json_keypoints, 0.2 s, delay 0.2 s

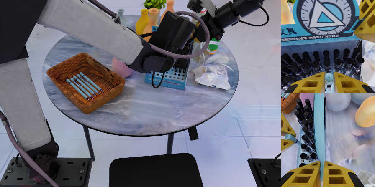R 365 -87 174, 25 66 -70, 95 -29 7, 1. L 326 -25 149, 86 -29 -41, -33 -94 -3, 8. Camera -202 71 493, 70 1 -71, 1 -100 -1
{"right": {"points": [334.8, -167.0, 258.4, 355.1, -84.2, 173.4, 375.6, -90.4, 174.9]}, "left": {"points": [221.9, 10.3, 198.2, 320.8, -37.9, 148.2, 330.2, -11.4, 149.1]}}

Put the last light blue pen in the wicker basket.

{"right": {"points": [335.0, -166.5, 257.4, 357.0, -86.0, 170.6, 376.0, -92.2, 172.0]}, "left": {"points": [222.1, 10.0, 241.2, 325.0, -34.9, 197.4, 332.1, -12.9, 197.7]}}
